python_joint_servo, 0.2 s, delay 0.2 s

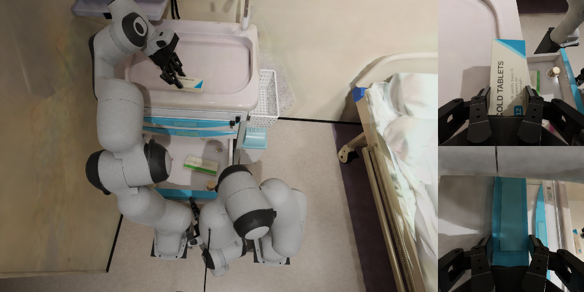R joints 75 27 37 -155 -101 70 37, 97 150 169, 88 48 9, -9 -1 100, 49. L joints -12 -5 20 -89 -28 73 54, 479 202 557, -13 -51 -85, -99 12 8, 44. Camera -174 28 1250, 47 1 -88, 6 -100 2
right.servo_j([1.316, 0.463, 0.646, -2.713, -1.758, 1.228, 0.646])
right.gripper.move(0.049)
left.servo_j([-0.208, -0.085, 0.356, -1.550, -0.495, 1.277, 0.937])
left.gripper.move(0.044)

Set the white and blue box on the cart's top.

right.servo_j([1.331, 0.467, 0.663, -2.707, -1.753, 1.227, 0.644])
right.gripper.move(0.009)
left.servo_j([-0.168, 0.206, 0.395, -1.175, -0.592, 1.138, 0.929])
left.gripper.move(0.004)
